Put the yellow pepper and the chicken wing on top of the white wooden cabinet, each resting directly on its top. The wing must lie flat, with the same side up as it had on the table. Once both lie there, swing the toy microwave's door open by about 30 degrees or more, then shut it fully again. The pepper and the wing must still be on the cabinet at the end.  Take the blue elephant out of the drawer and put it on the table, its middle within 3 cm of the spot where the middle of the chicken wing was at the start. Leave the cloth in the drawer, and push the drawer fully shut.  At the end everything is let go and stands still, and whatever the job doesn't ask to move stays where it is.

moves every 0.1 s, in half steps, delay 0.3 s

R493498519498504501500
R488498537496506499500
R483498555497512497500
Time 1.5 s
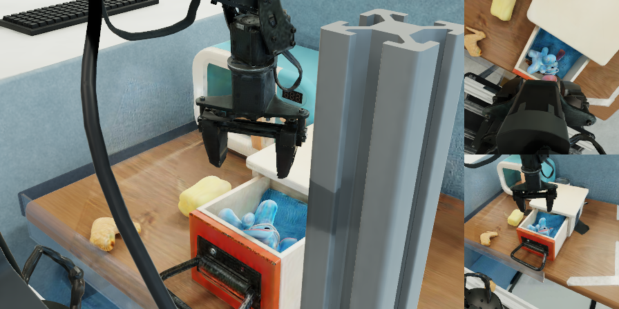C529 R503569366497600505403496524050

R481500560497518497500
R479504561495518497500
R481508562495518497500
R481514560496518499500
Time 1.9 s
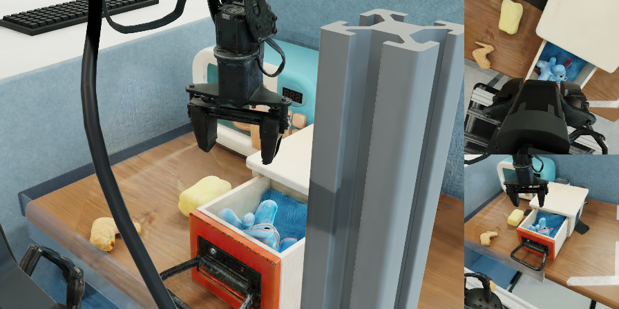C529 R499569374497600505405496532050

R480518558496518499500
R483524560495520497500
R485530561497520497500
R487540552497518497500
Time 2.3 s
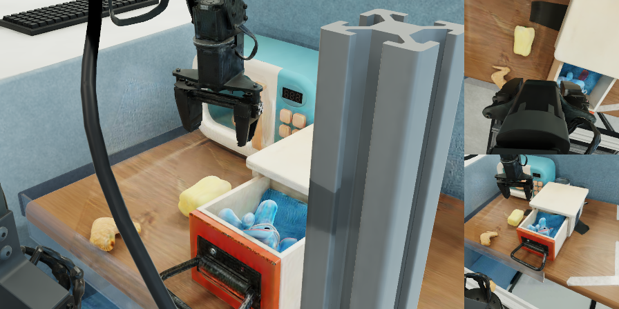C529 R494570386498600505412496547050

R488544543497518497500
R497532530499510496500
R501530516499506498500
R503532510499508498500
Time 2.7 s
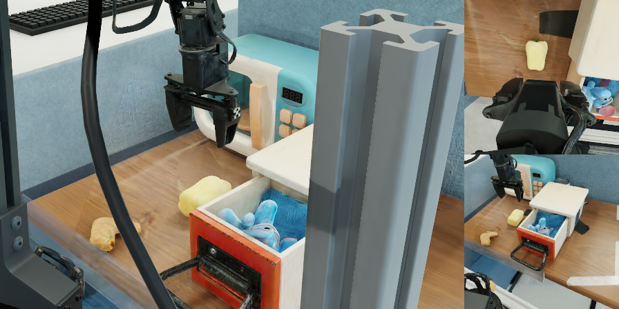C529 R490576396499600501420499560050

R504534507498508499500
R502530506498506499500
R504526505
R505518503499502498500
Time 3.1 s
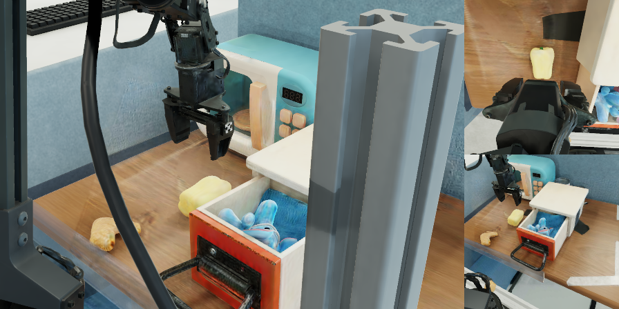C529 R489582399500600501424499565050

R504516501
R506518500
R506520500
R506522498
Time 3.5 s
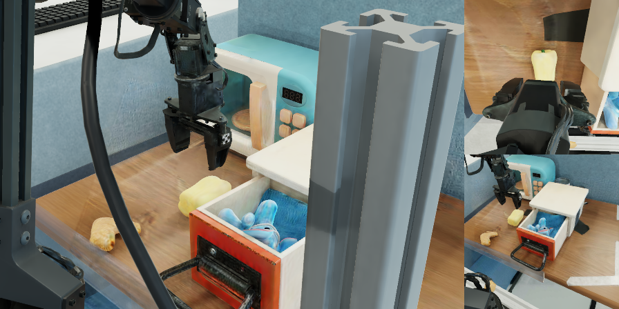C529 R488585400500600501426499567050

R506518498
R506512498
R506506500
R506506500
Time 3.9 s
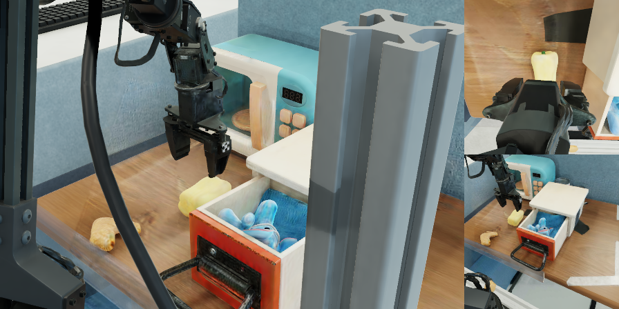C529 R488588400500600501426499567050

R506506500
R504504501
R504502499
hold
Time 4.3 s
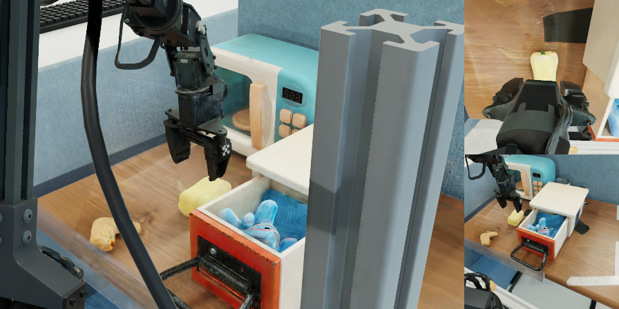C529 R488589400500600500426500567050

hold
R506516498500502500500
R509530495
R506524494
R505522496
R504524499
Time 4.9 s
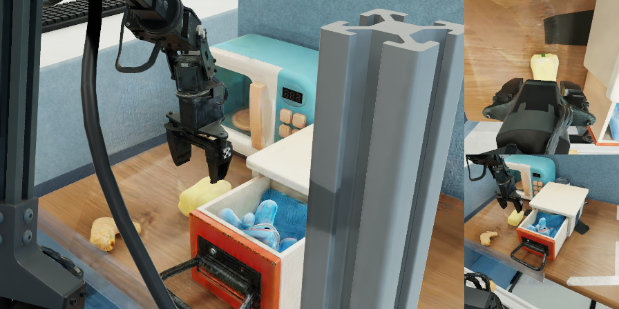C529 R489591400500600501426500567050

R501526498
R501520496
R503516497
R503510497
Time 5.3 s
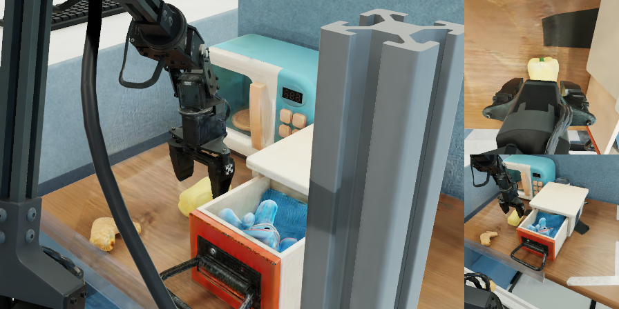C529 R489596400500600500426500567050

R503512497
R501514498
R501516498
R501508498
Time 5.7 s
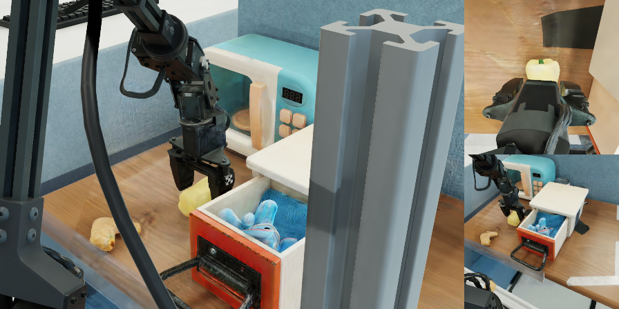C529 R489598400500600500426500567050

R502502499500502500460
R502500499500502500460
R502500499500500500460
R502500499500500500460
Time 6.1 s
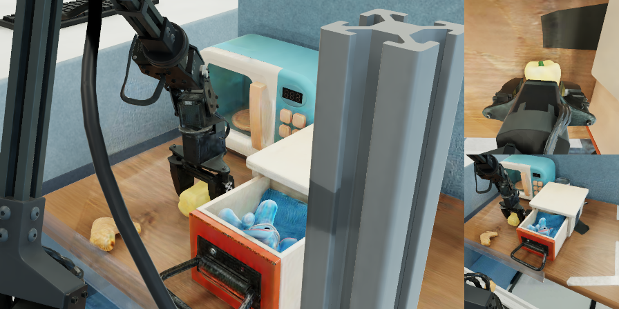C529 R489601400500600500426500567046

R502500499500500500461
R502500499500500500461
hold
hold
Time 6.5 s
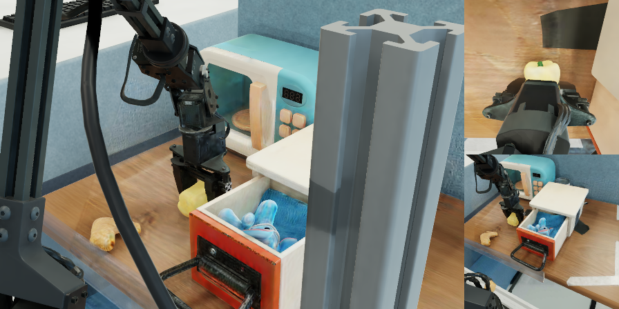C529 R489601400500600500426500567040

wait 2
R497470505
R492438509502498501490
R499410502
R510388505
R525390499504496501490
R538396493504494501490
R549416489
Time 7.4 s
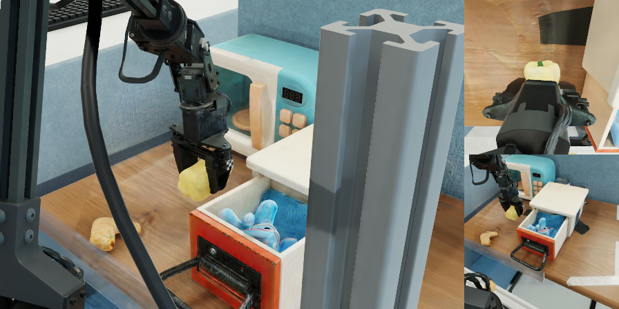C529 R490590399501600499426502567040

R555432487502496501490
R558454484
R560468484499496504490
R562474483
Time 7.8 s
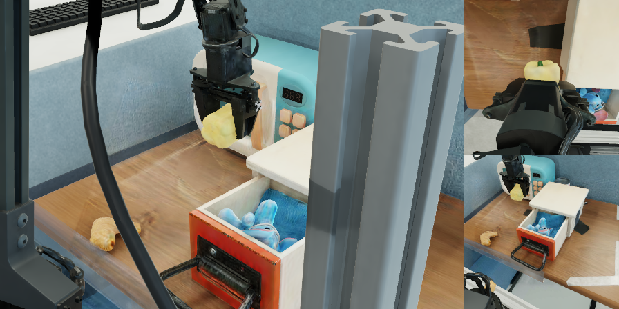C529 R498574398502600500423502564040

R564476483501496502490
R566486482
R566490482501496504490
R568496481499496504490
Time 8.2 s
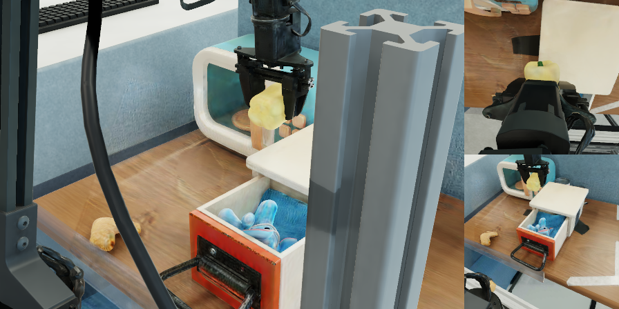C529 R511567394502600500421502562040

R568502481499496504490
R562508485501496502490
R553512490502498501490
R540512494
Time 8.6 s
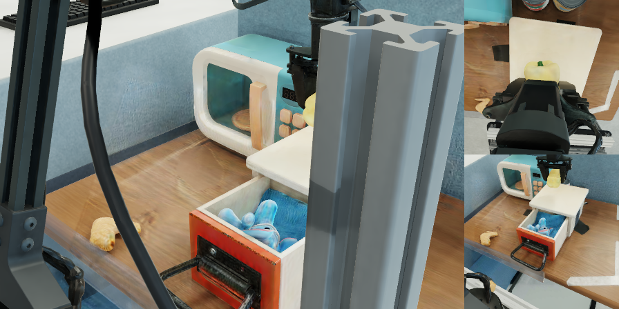C529 R526566391502600500420502559040

R527514498502498501490
R518518499
R513516500
R511512503
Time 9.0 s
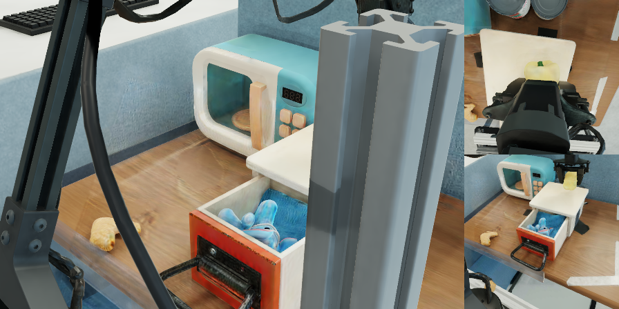C529 R536569388502600499419502559040

R505510503
R497510505
R493510504
R493512504501498504490
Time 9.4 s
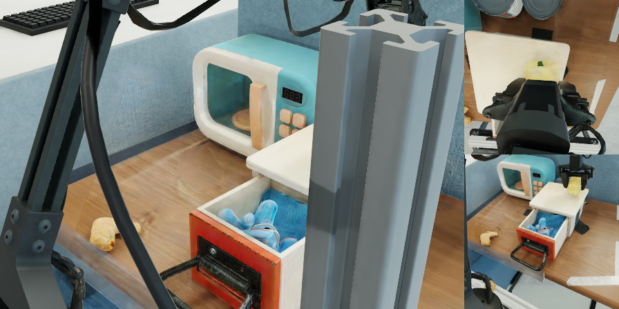C529 R539573386501600498419502559040

R493514504
R495508504
R495502504
R495500504
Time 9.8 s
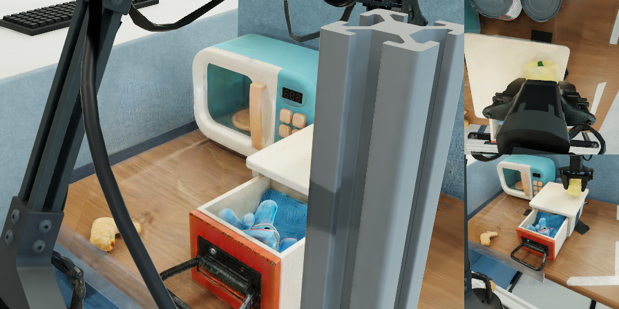C529 R539574387502600499419502559040

R495500504
R495500506
R495500504
R497500503
R497500503
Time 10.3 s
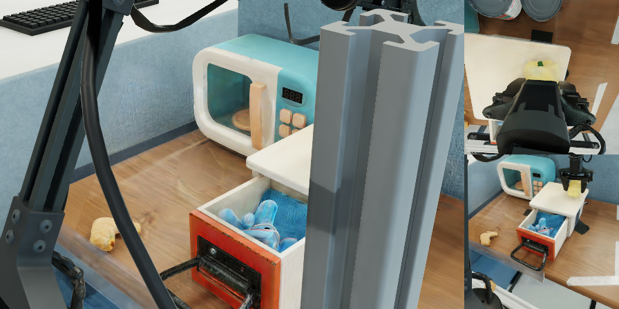C529 R539575387502600499419502559040

hold
hold
R498498501501502502514
R500498500500502500511
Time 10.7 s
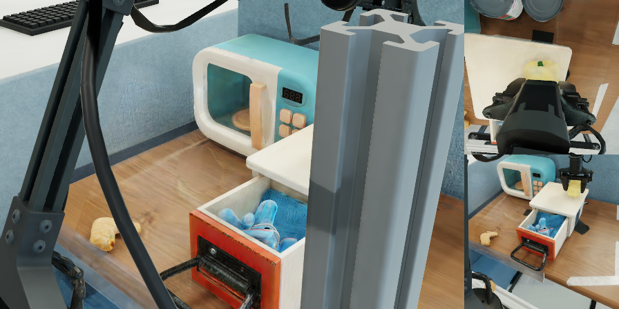C529 R539575387501600500419501559040

R500470500500500500510
R502438499501498498500
R484434496498498499500
R468436497497500497500
R450458501499500496500
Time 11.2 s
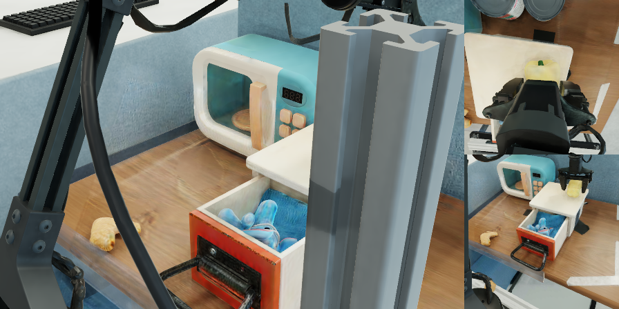C529 R538574387500600500419500558049

R435478507503500495500
R430492503
R432500502
R433502500499498496500
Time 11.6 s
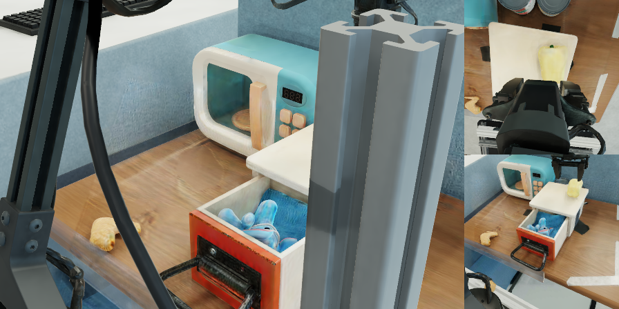C529 R531564387500600500418500557049

R434504501
R435506501
R436508503
R434512501501498498500
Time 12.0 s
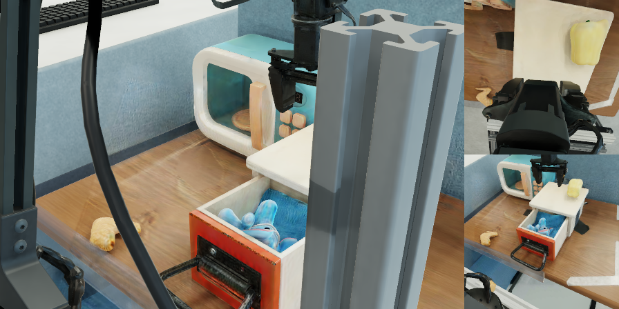C529 R517566387500600500418500557049

R434512501
R435512501
R436514503
R436516503
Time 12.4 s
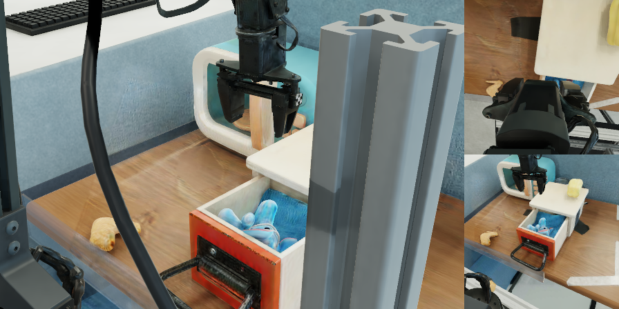C529 R503569387499600500418500557049

R436516503501496498500
R438518502
R438520502
R438526502
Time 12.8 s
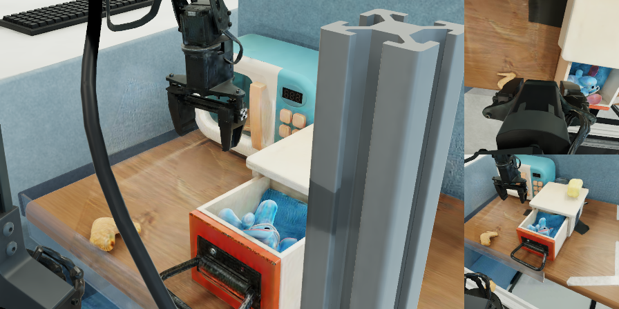C529 R490573387499600500417500556049

R438532502499496496500
R440534502
R446530502
R467522502
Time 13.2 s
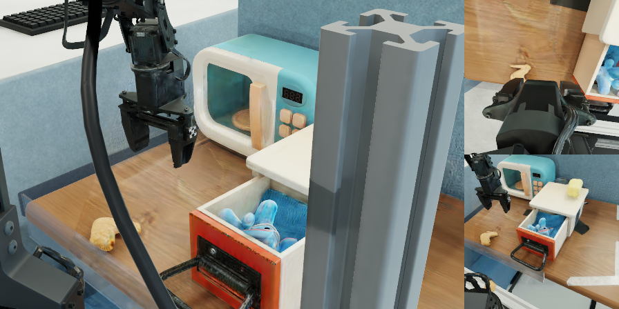C529 R477578387500600500417500556049

R475520501
R480522502
R477522501
R484520501
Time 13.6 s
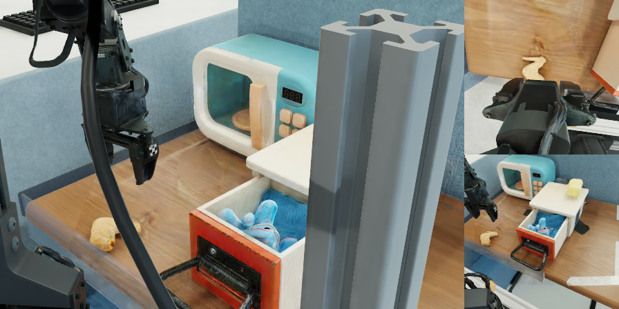C529 R468583387500600500416500555049

R486516502
R494508502
R498508501
R501512502
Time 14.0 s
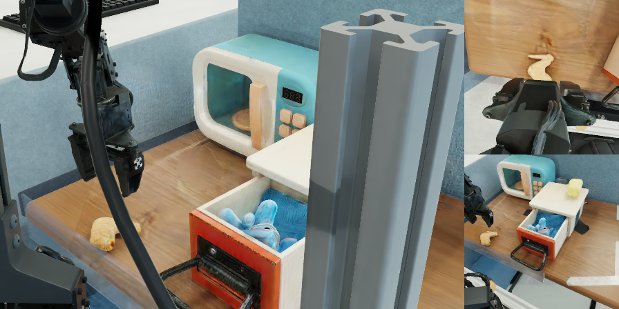C529 R464587387500600500416500555049

R499516502
R499516502
R498512501
R501506502
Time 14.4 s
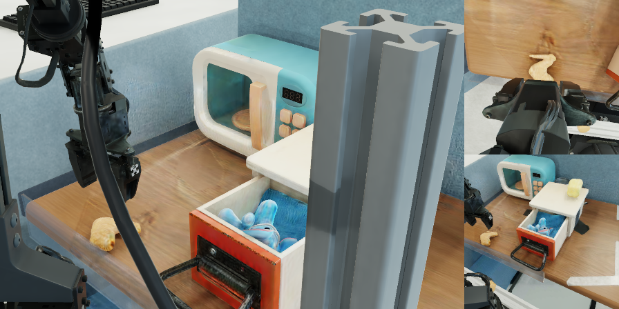C529 R463589387500600500416500555049

hold
hold
hold
R502516501
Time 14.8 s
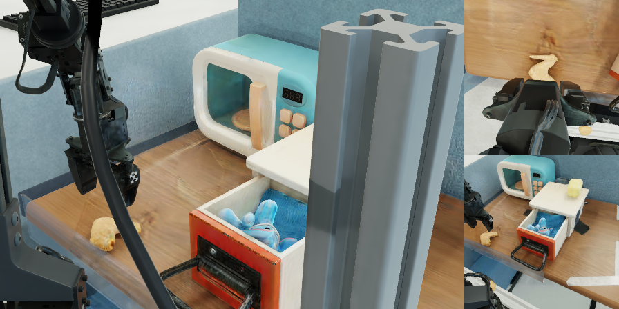C529 R463591387500600499416501555049

R504528501
R503522497
R502520499
R502520501
R502524499
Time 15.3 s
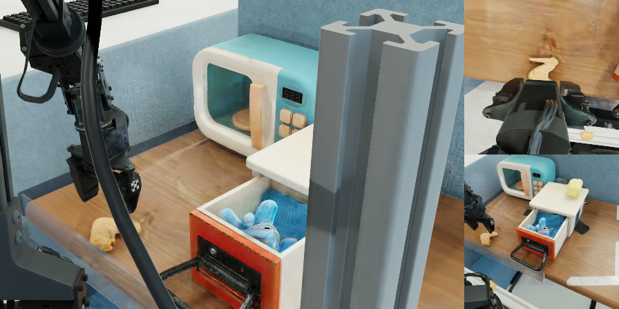C529 R463594388501600500416501554049

R502520499
R502516499
R502510499
R502510499
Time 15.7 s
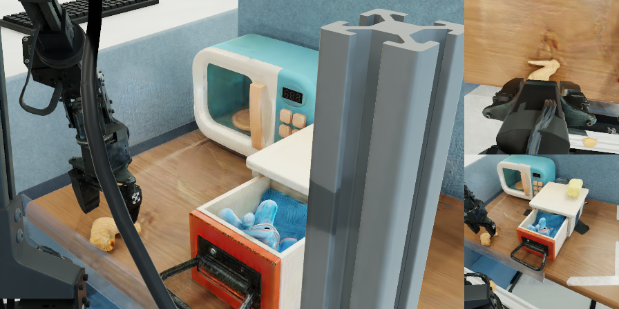C529 R463598388501600500416501554049

R502512501
R502514499
R502508499500500500460
R504504499500500500460
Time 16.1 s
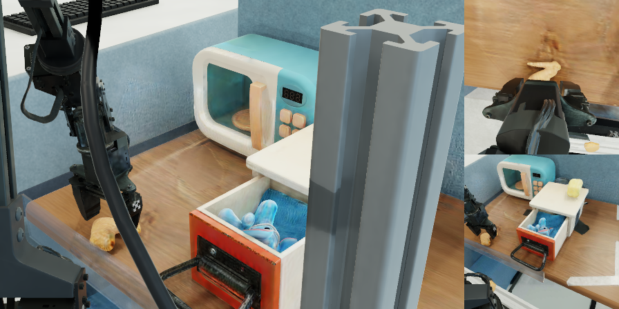C529 R463600388501600500416501554049

R504502499500500500460
R502502499500500500460
R500500500500500500460
hold
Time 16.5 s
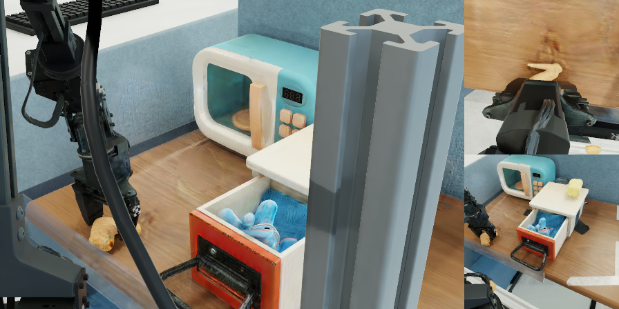C529 R463602388501600500416501554042

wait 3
R502474508502500501490
R504448513
R525428513502502501490
R544416514503506503490
R556422512502508501490
R556432512504508501490
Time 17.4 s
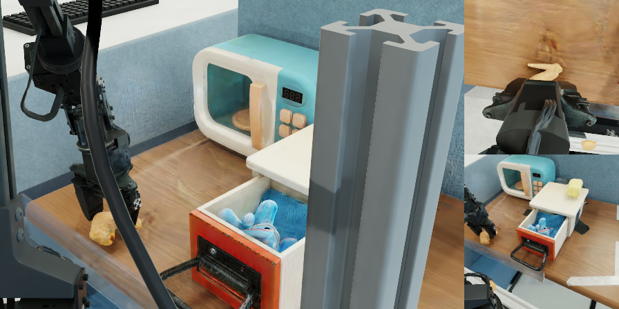C529 R464598388502600499415502553042

R557440508502508501490
R557444508502508501490
R557448508502506501490
R557450508502506501490
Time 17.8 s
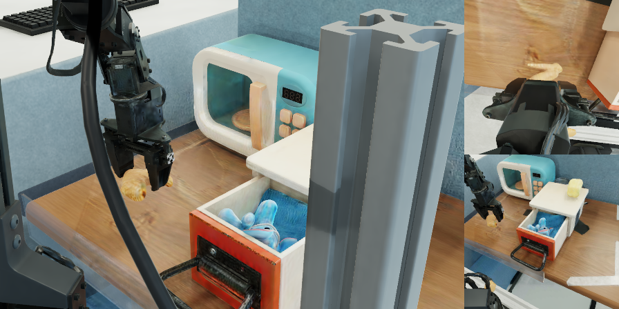C529 R474585389501600500417501556042

R559458507501508502490
R561466507499508502490
R562470506499506502490
R562472504499506502490
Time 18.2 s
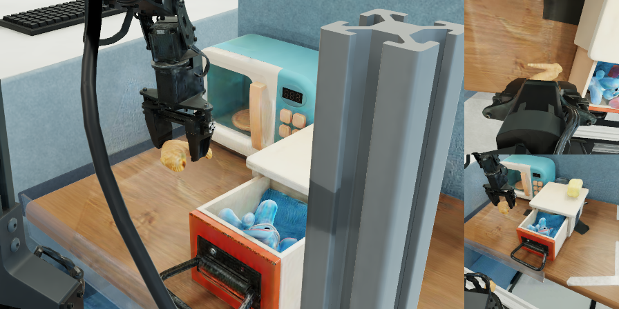C529 R486577391502600500419501558042

R564472504499506502490
R566476505501506502490
R568482504501506502490
R566488503499506504490
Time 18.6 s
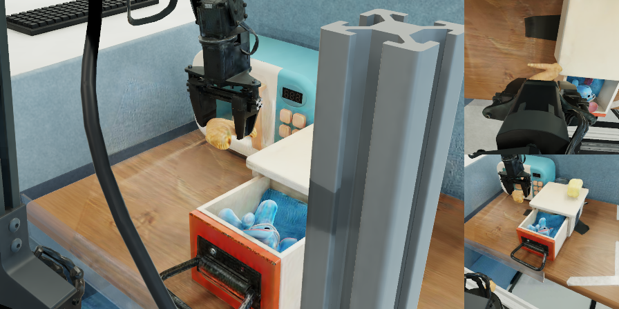C529 R498571392502600500421501561042

R562498504499506504490
R551506503
R540508500
R523512501
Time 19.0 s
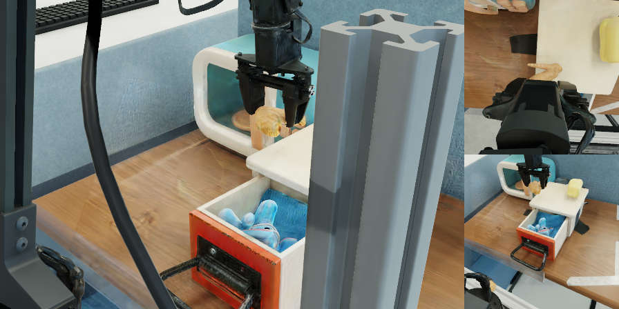C529 R511569394502600501423501563042

R513516500
R506514500
R504512501
R504510501
